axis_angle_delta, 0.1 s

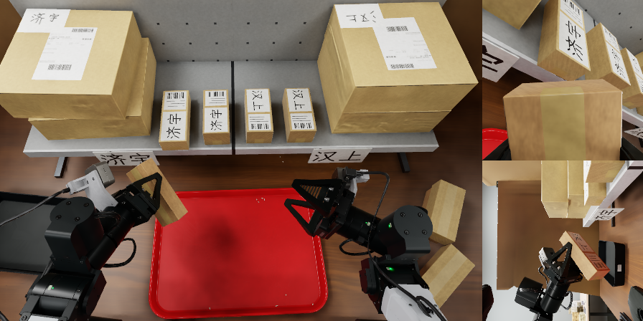R 255 -103 246, 46 89 0, -2 1 -100, 92. L 291 183 213, 87 -31 -39, 5 -73 68, 57. Camera 51 0 784, 46 -1 -89, 1 -100 1

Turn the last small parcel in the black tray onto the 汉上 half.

right position: 0.0 0.0 0.1; rotation: -0.32 -0.68 0.66 0.5; gripper: 9.3
left position: -0.2 -7.3 2.0; rotation: -0.98 0.01 -0.18 27.2; gripper: 1.6
